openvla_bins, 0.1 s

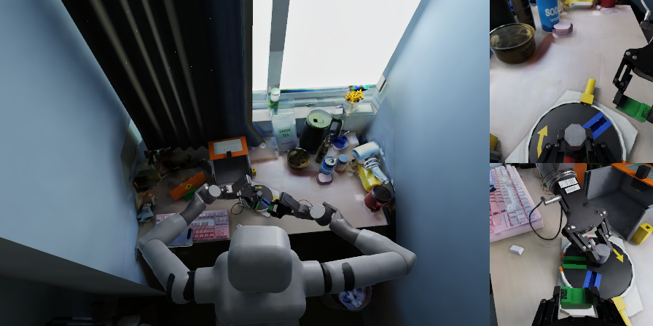R 128 215 1331, -75 -1 66, 38 -82 43, 41. L 69 156 1380, 86 8 51, 21 85 -49, 26. Camera 1335, -2 -50 -87

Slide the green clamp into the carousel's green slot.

111 130 127 136 114 138 109 128 128 128 128 128 128 55
